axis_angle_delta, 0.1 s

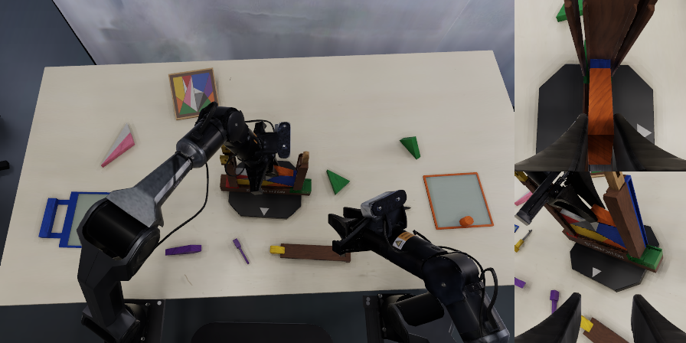R 179 -157 224, 56 54 -63, 40 -84 -36, 33. L 317 -32 143, -6 -46 -89, -100 9 2, 15. Camera 7 6 907, 37 0 -93, -3 -100 -1

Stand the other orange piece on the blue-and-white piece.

right position: 0.0 0.0 0.0; gripper: 3.4
left position: 0.2 -0.5 0.7; rotation: -0.92 -0.31 0.24 1.6; gripper: 0.0
